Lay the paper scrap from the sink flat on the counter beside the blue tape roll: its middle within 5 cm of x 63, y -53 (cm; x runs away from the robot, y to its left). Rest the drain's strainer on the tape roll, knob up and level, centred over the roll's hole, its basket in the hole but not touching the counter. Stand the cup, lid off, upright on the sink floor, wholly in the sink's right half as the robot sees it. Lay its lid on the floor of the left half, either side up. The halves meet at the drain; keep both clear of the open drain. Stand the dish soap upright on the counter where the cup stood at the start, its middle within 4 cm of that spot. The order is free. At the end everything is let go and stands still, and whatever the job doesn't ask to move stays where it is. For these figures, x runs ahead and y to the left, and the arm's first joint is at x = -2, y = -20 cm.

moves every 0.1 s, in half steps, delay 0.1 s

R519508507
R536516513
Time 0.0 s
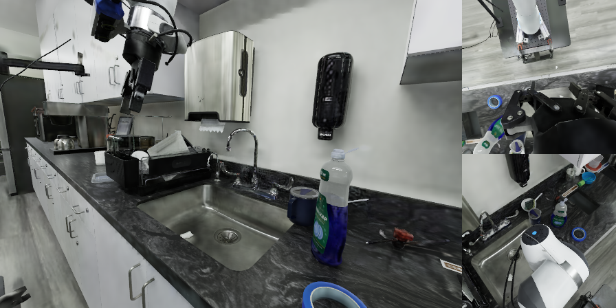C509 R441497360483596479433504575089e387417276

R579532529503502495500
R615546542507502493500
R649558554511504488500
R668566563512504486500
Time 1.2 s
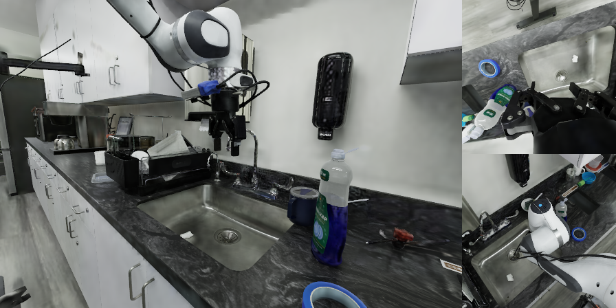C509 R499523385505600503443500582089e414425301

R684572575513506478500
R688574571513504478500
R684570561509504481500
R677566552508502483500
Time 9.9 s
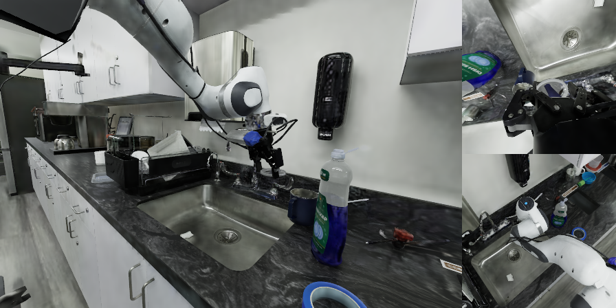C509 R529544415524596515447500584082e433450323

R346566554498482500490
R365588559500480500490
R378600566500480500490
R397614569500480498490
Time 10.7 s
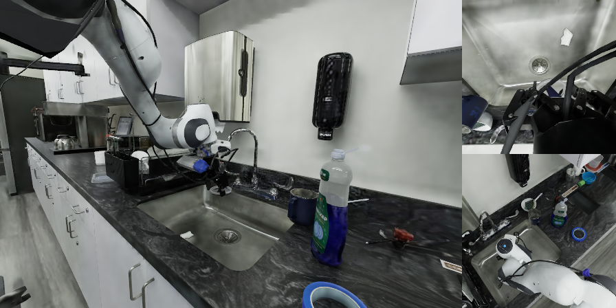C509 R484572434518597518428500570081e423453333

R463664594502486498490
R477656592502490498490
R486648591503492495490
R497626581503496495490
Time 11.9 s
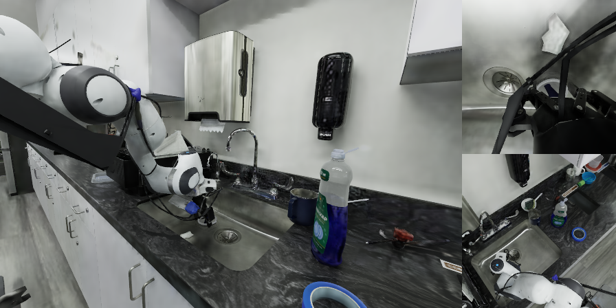C509 R471613452516596521421499562081e423488348

R518512512
R518512512
R518512510
R516510510
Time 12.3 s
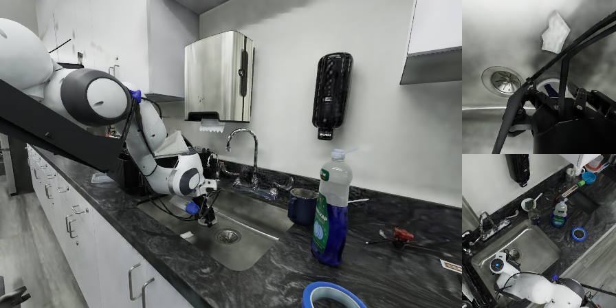C509 R471614453516596522422499562081e423489348

R513506508
R509498509
R505494505
R502494502
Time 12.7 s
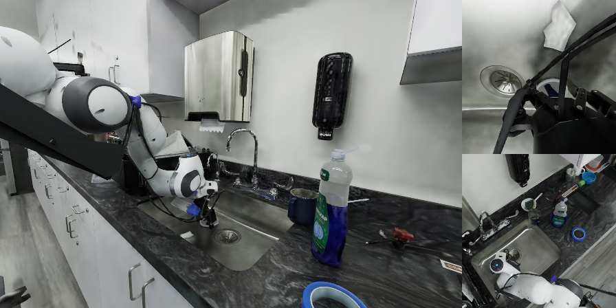C509 R473616454518596521422500563081e423492349

R500496498
hold
R497500496
R497500496
R497500496
R497500496
R497500496
R497500496
R497500496
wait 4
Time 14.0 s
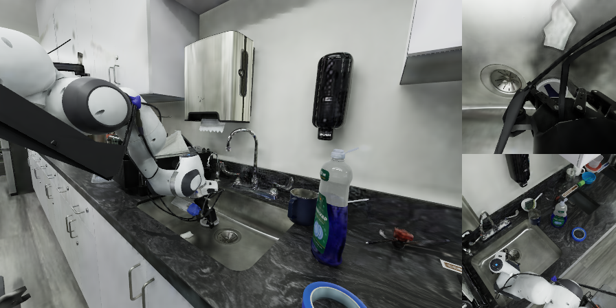C509 R473616454518596521422501563081e423493349

R500496500
R500496500500500500514
R500496500500500500508
R500496500500500500508
hold
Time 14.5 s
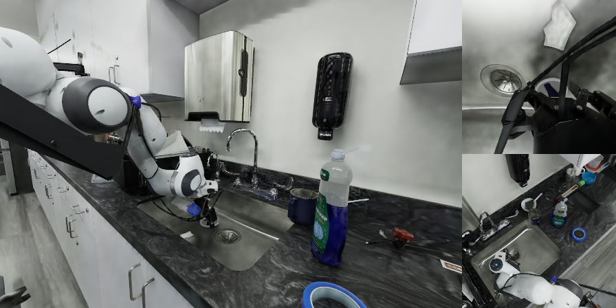C509 R473616454518596521422501563088e423493349

hold
hold
hold
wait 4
R495480495
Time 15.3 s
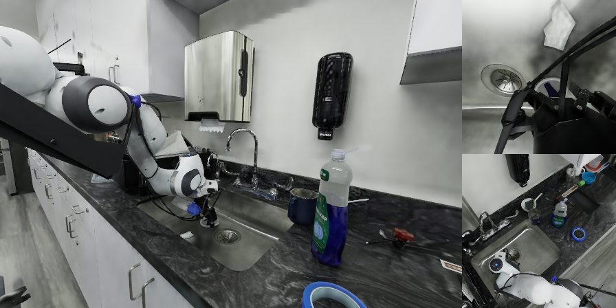C509 R473615454518596521422501563089e423492349

R490462489
R512428472
R534402457502502500500
R564376437502506500500
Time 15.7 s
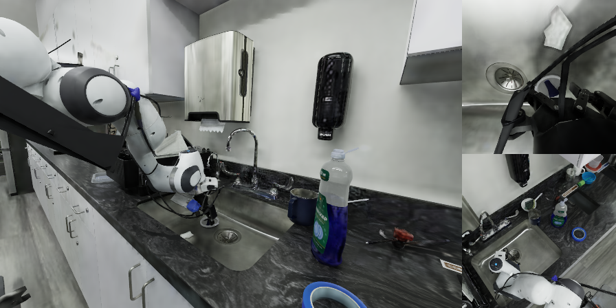C509 R474610453518596521422501563089e423486348

R582362422502508500500
R591356415502508500500
R593358412502506500500
R591364413502508500460
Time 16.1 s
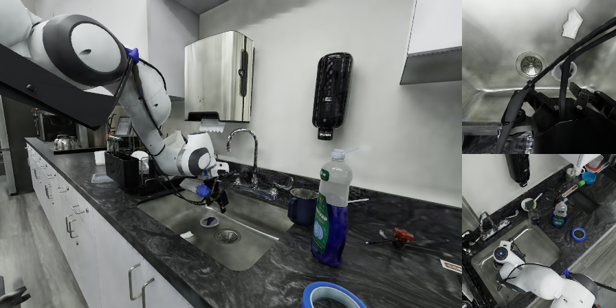C509 R488590444521595521427501568089e426470341

R591370415500508500460
R596374420500508500460
R600378423500508500465
R611386428502508500475
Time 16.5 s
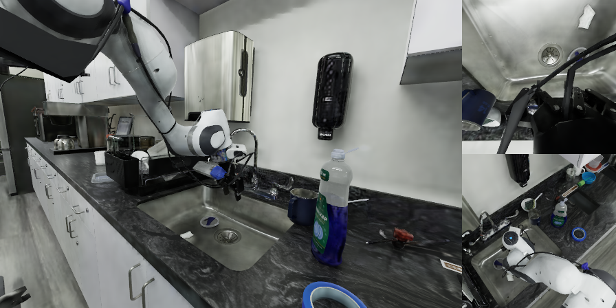C509 R505570431524595521432501573061e429457332

R618392431502508500485
R629402438502508500494
R640410444502506500500
R646428457502504498500
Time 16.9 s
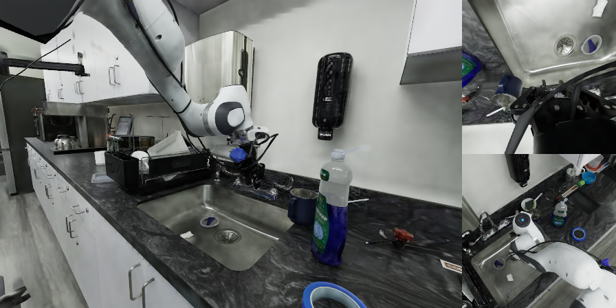C509 R523553418526595520438501579041e433450324

R647444469502502498500
R633472485
R621494501
R597512515
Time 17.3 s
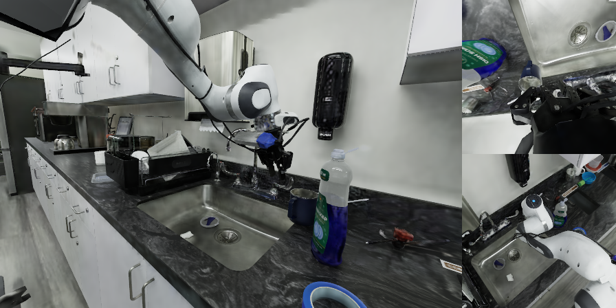C509 R542542409527594518442501581041e438452320

R578520521504494499500
R554520525504494499500
R538514525504494499500
R525508523502494500500
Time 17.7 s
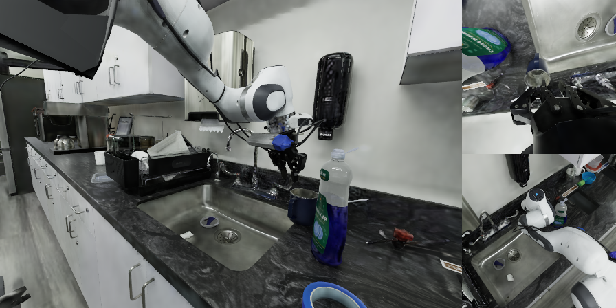C509 R551544408528594518442501581041e443459321

R521504519502494500500
R519504518502494500500
R516504516502494500500
R516502516
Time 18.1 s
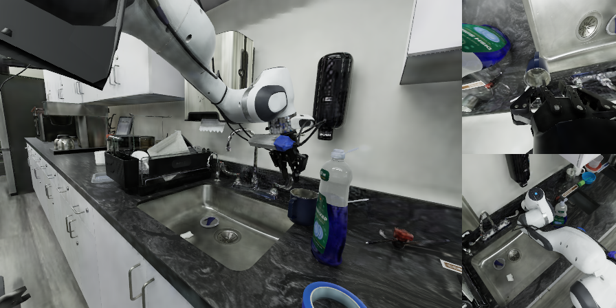C509 R552545409527595518441501581041e444461322

R518496514
R514488510
R509486507
R503488504
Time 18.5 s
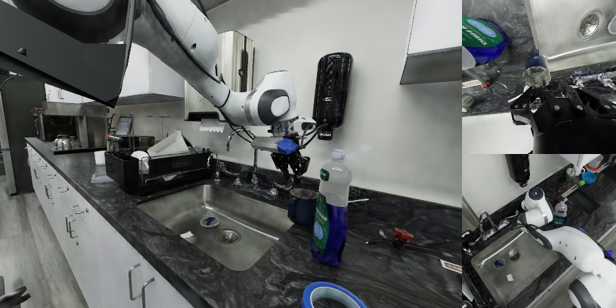C509 R554546411527594520440501580041e446464322

R498492500
R496498499
R495502497
R495502497
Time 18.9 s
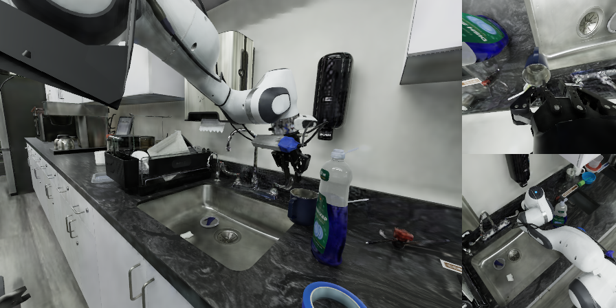C509 R554544411527594520440500580041e446465322

R495502497
R495502497
R495502497
R495500497
R498500498
hold
R498496498
R498496498
R502512502
R507526505
R514544510
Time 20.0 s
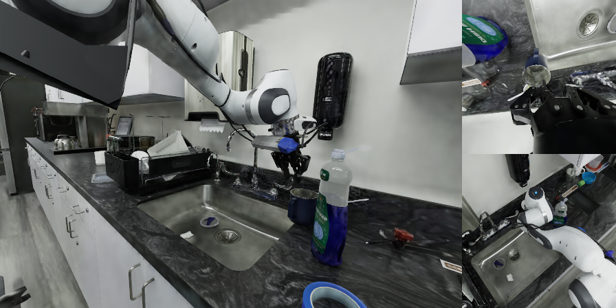C509 R554545411527594520440500580041e446465322

R518560516
R521568517
R523568519
R523554519503500495500
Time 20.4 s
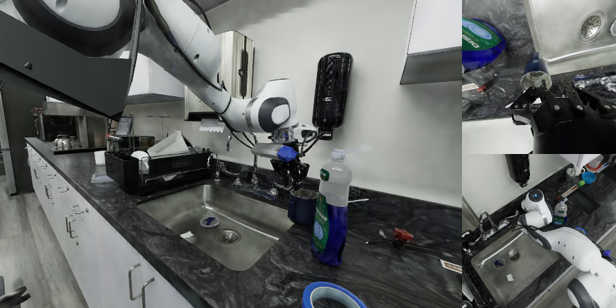C509 R553553411525595518440500580041e447468323

R523542517503500495500
R521524517503500495500
R520510515505500495500
R518504516505500495500
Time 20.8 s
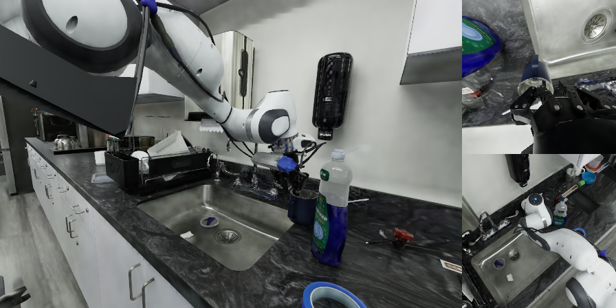C509 R554559411525595518440500580041e448472324

R518502514503500495500
R516502514503500495460
R516504512503500495460
R516504512503500495463
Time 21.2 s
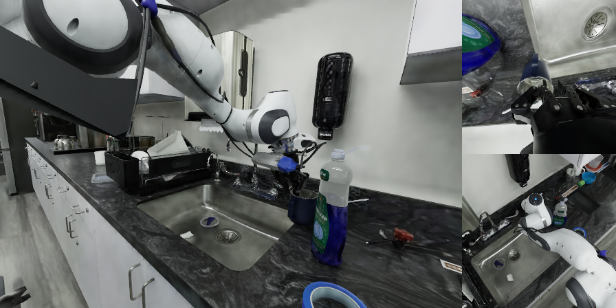C509 R554559412526595519440500580032e448472324

R511506509502500498473
R507504505500500498483
R504502501500500500493
R500502500500500500495
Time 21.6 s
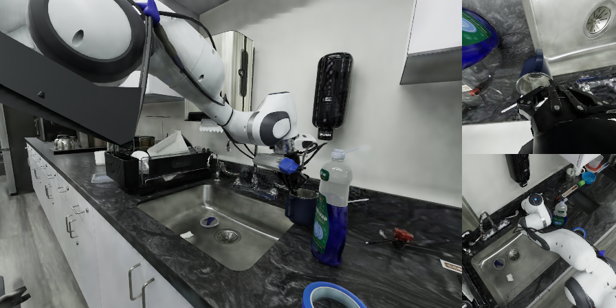C509 R556559413527594520440500580006e449474324

R498502498498500500495
R497504496498500500495
R497504496
R497504496
R497504496
R497504496
R497504496
R497502496
R497502496
R497502496
R497502496
R497502496
R497502496
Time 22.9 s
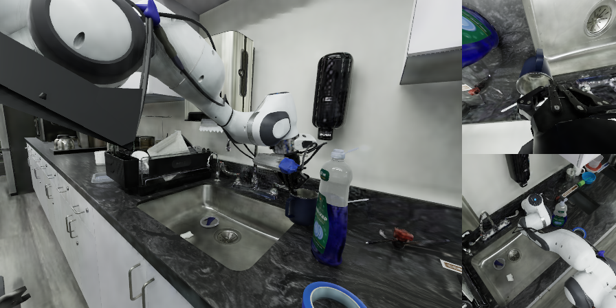C509 R556559413528594520440501580006e449475325

R497502496
R497502496
R497502496
R497502496
R497502496
R497502496
R495480495
R493458495
R454442502
R415424512
R364440521
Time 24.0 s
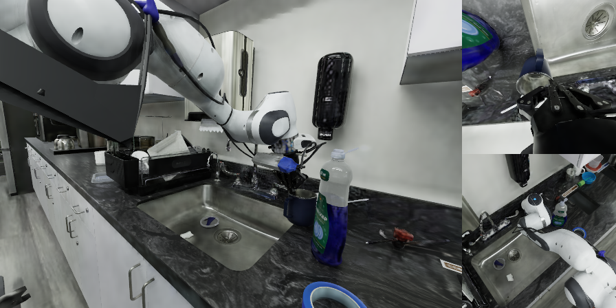C509 R554559413526595519439501580006e447472325

R331458522503502494495
R328512510503502494495
R336556495503502494495
R374596483503502492495
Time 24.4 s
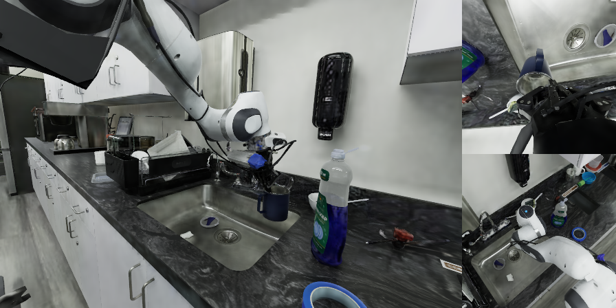C509 R531561418525595518439501579006e438459327

R408618480503502492495
R448610487505502491495
R478598501507502491495
R500570514509502491495
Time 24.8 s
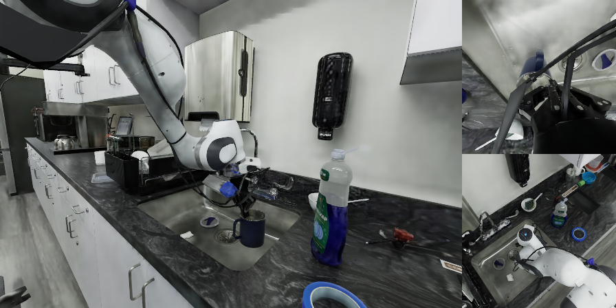C509 R514584413525596515440503580006e434459330

R514548524509500491495
R518520530511500490495
R521502537511500490495
R521494537509500491495
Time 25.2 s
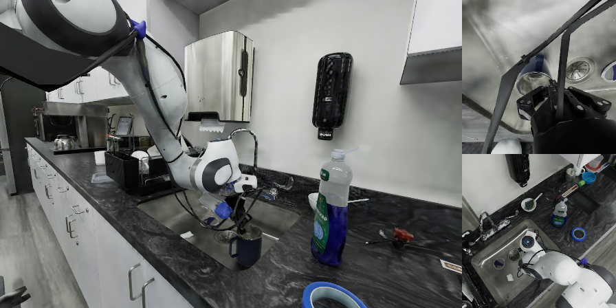C509 R512596411525596515440503580006e435465333

R519500534509500493495
R519500534507500493495
R517500532507500493495
R516500530507500493495
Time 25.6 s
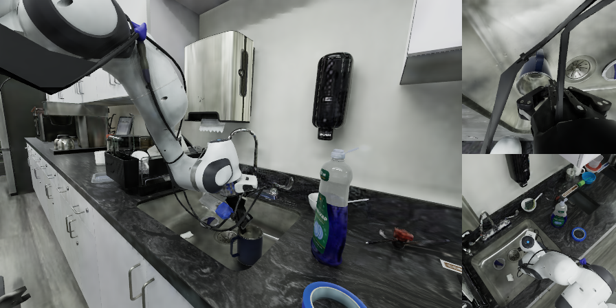C509 R513596412526595516440503580006e435466333

R514500528507500493495
R514500528507500495495
R514500528507500495495
R512500527507500495495
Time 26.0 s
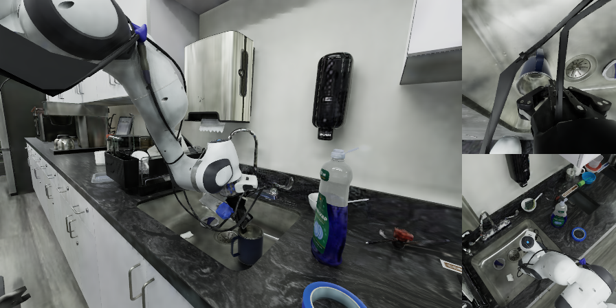C509 R514596413527595517440503580006e435466334

R509500519506500497495
R500500500500500500495
hold
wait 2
R500500500500500500531
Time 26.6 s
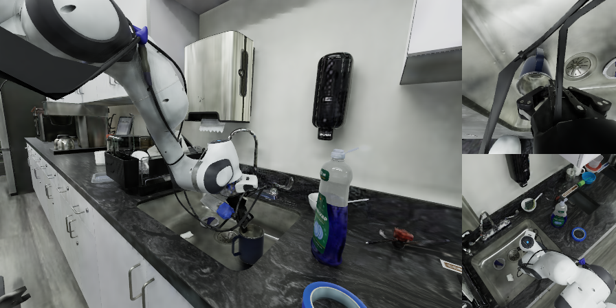C509 R514596414527595517440503580006e435467334

R500500500500500500531
R500500500500500500528
R501492504502500500518
R503484508502500500509
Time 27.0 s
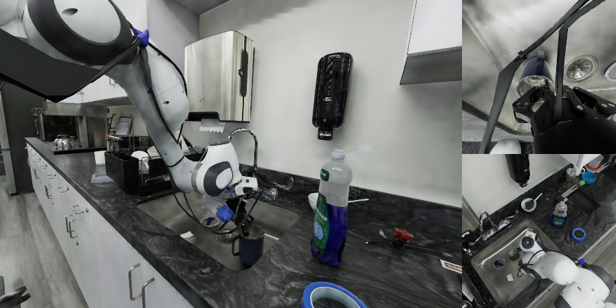C509 R514598413527595516440503580032e436468334

R503484508
R501486506
R498490500
R496494499
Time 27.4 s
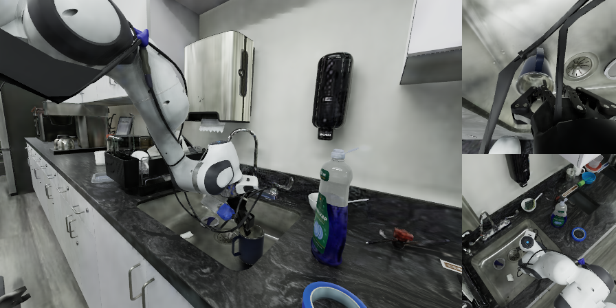C509 R515597414528595517440503580037e436468334

R495496497
R495496497
R494498497
R493480495
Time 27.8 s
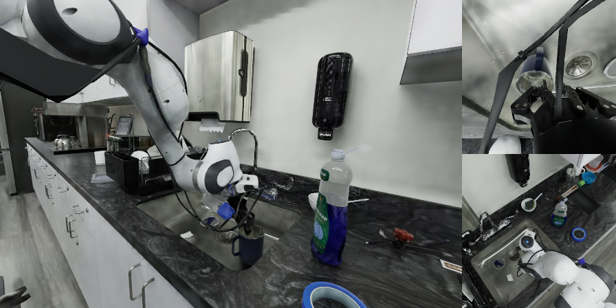C509 R515596414528594517440503580037e435467334

R493462495
R484430504
R474406514
R441430553
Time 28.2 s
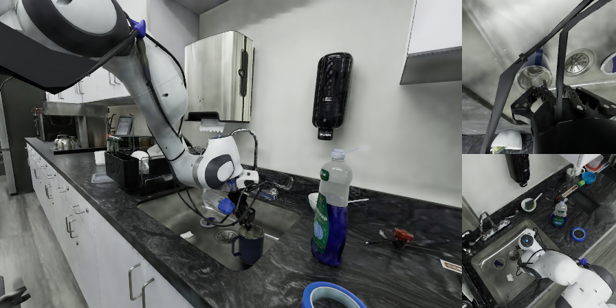C509 R515590415528594518440503580037e434464333

R409464585497500506500
R404538596497502506500
R418600594499502506500
R458638573
